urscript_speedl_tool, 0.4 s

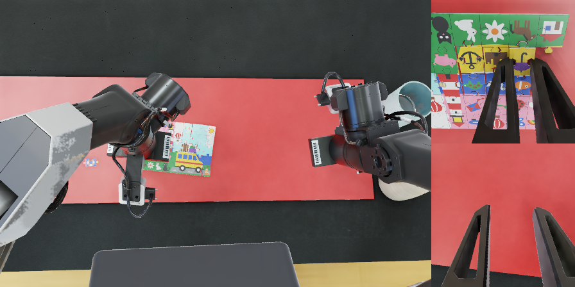R 265 769 154, -4 97 25, 98 -1 19, 30. L -67 830 147, 1 100 0, -100 1 8, 13. Camera 852, 8 98 19, 100 -8 0

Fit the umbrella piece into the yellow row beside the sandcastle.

speedl(in_tool([0.000, 0.000, 0.000, 0.00, 0.00, 0.00]), a=5) # right
rq_move(176) # right
speedl(in_tool([0.000, -0.001, -0.001, 0.00, -0.01, 0.01]), a=5) # left
rq_move(182) # left
